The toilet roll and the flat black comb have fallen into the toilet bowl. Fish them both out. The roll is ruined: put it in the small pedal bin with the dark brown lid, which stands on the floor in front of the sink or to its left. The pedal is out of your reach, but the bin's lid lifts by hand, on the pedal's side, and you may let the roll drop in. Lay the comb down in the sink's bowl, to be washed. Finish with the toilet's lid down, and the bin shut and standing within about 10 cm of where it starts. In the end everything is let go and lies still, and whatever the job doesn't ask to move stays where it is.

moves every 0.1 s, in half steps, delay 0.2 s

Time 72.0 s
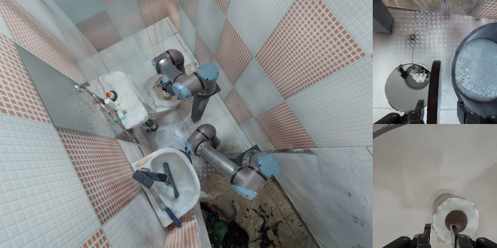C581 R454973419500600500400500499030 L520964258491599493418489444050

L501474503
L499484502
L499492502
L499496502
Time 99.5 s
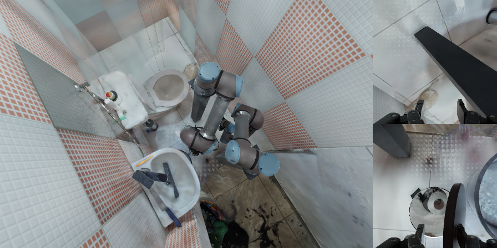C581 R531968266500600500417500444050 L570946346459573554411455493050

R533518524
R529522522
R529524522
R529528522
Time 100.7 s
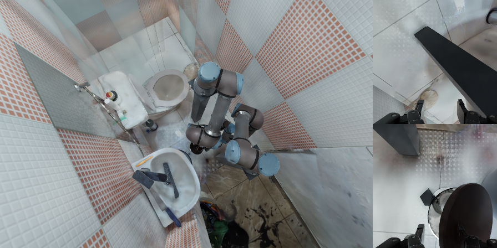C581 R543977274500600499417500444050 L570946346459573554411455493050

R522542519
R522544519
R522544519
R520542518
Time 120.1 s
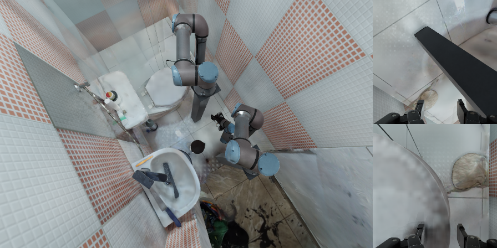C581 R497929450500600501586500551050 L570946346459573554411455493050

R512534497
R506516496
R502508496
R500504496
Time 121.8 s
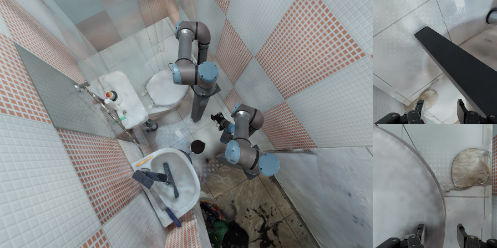C581 R501942450500600500586500551050 L570946346459573554411455493050

R502512501
R501510503
R501510503
R501508503
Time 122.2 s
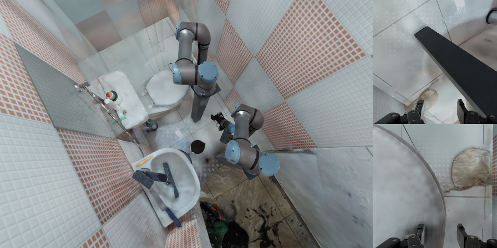C581 R501943450500600500586500551050 L570946346459573554411455493050

R501508503
R503508503
R503508503
R504510502
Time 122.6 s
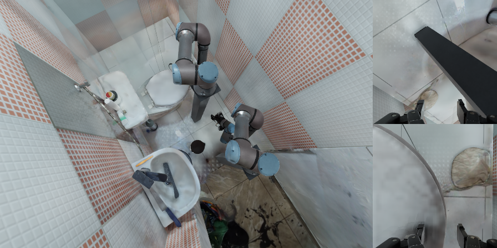C581 R501944450500600500586500551050 L570946346459573554411455493050

R502510501
R502510501
R501508503
R501506503
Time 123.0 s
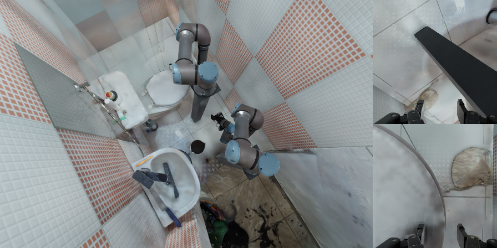C581 R502945450500600500586500551050 L570946346459573554411455493050

hold
hold
hold
hold
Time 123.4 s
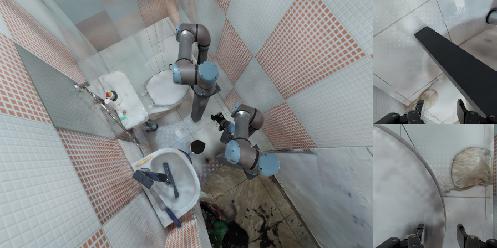C581 R502946450500600500586500551050 L570946346459573554411455493050

hold
R495484496
R484446482
R469394462
R455338444
R448302427
R448294421
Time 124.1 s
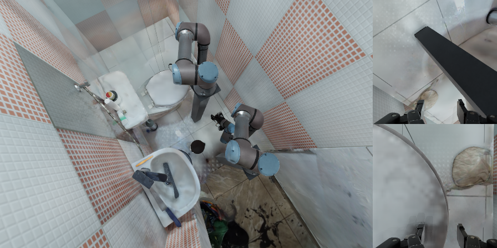C581 R500941448500600500586500551050 L570946346459573554411455493050

R458324430
R472374452
R483422470
R492456485
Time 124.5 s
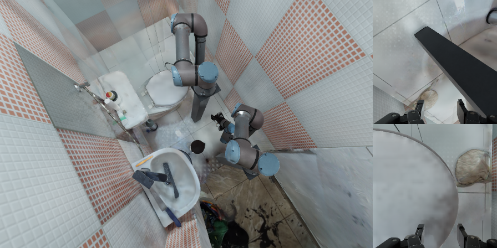C581 R494919439499600500586500551050 L570946346459573554411455493050

R495478496
R498488499
R497492501
R498496504
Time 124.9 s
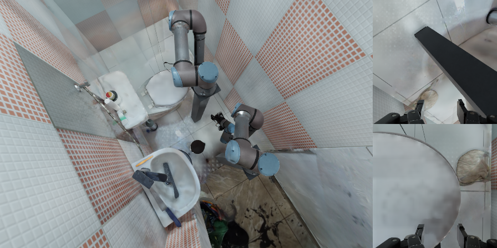C581 R493912436500600500586500551050 L570946346459573554411455493050

R499498502
hold
hold
hold
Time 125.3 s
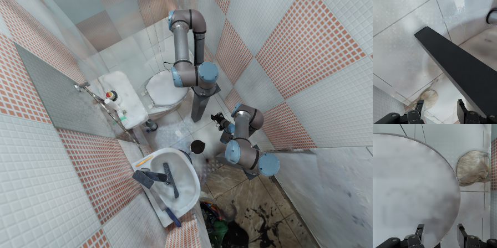C581 R493911436500600500586500551050 L570946346459573554411455493050

hold
hold
hold
hold
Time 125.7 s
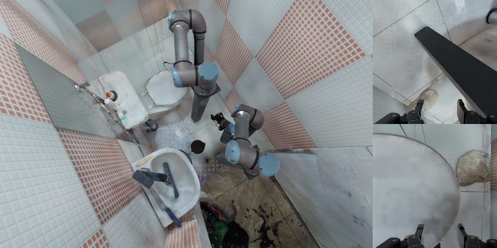C581 R493911436500600500586500551050 L570946346459573554411455493050

hold
hold
hold
hold
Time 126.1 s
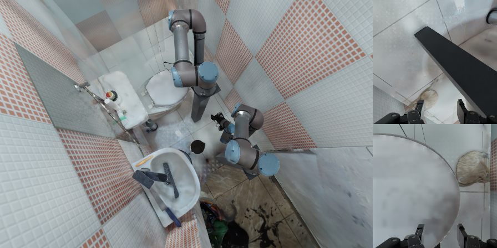C581 R493911436500600501586500552050 L570946346459573554411455493050

hold
hold
hold
hold
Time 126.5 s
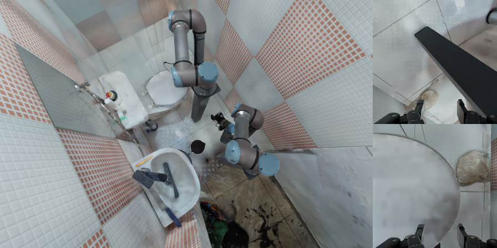C581 R493911436500600500586500552050 L570946346459573554411455493050

done
